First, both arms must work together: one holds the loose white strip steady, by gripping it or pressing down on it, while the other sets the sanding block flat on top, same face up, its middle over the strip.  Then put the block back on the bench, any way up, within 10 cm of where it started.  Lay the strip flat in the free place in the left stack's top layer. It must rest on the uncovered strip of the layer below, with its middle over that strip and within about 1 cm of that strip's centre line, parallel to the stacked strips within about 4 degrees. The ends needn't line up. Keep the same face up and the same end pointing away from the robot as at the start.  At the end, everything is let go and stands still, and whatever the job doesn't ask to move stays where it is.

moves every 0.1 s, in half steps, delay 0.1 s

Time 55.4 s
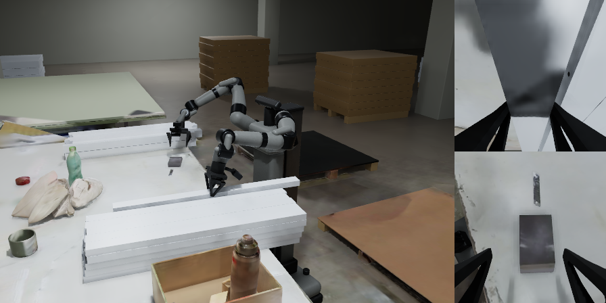C520 R430685784496579439400499505088e512607831 L480678619474596492528500404046e559631656

L493478489499498506490
L492482490499500506490
L492480490498500508490e502482508
L489482495499500509490e504480509
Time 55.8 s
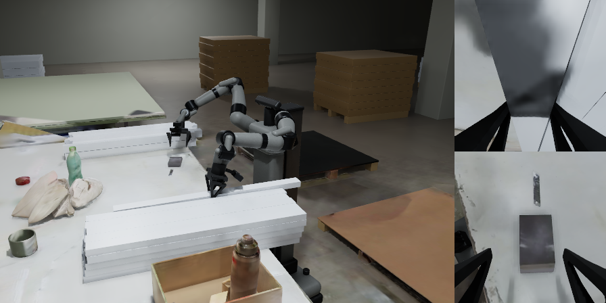C520 R430685784496579439400499505088e512607831 L481680617474596492529500404046e559631656

L489476498498500508490
L492480498499500506490
L492484498497500505490
L493488496497500505490
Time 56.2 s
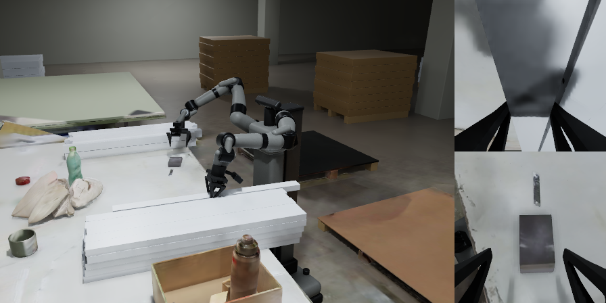C520 R430685784496579439400499505088e512607831 L480681617473596492529500404045e559630656

L495492497
L492494498
L492496498
L490496497
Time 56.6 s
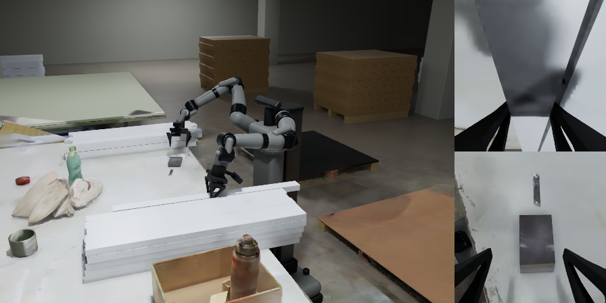C520 R430685784496579439400499505088e512607831 L480681617472596491529500404046e560630656

L490500497
L492506498
L500500500500500500490
L500500500
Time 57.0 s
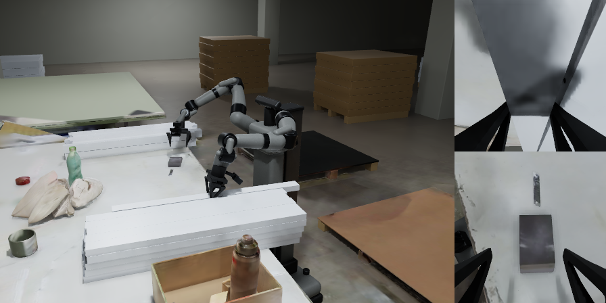C520 R430685784496579439400499505088e512607831 L480681617471595491529500404046e561630656

hold
hold
L496500502499500502514
L496500502499500502508
